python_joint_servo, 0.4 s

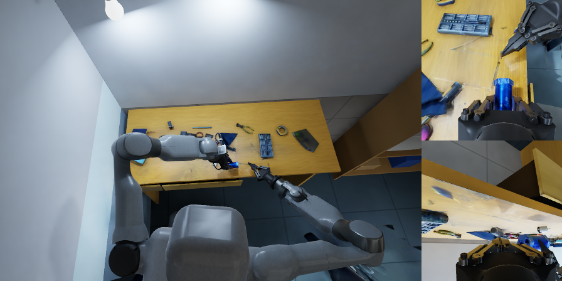R joints 29 11 -109 102 -110 -24 10, 477 -227 48, 65 65 -39, -71 71 0, 3. L joints 136 82 -77 -88 -96 22 10, 461 -130 55, 9 -49 -87, -98 -18 0, 32. Camera 29 -40 1289, 42 2 -91, 7 -100 0
right.servo_j([0.500, 0.184, -1.909, 1.773, -1.920, -0.422, 0.170])
right.gripper.move(0.003)
left.servo_j([2.375, 1.424, -1.343, -1.543, -1.668, 0.393, 0.178])
left.gripper.move(0.032)

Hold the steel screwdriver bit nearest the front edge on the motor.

right.servo_j([0.503, 0.182, -1.904, 1.774, -1.921, -0.427, 0.173])
right.gripper.move(0.000)
left.servo_j([2.456, 1.428, -1.344, -1.497, -1.617, 0.381, 0.159])
left.gripper.move(0.000)
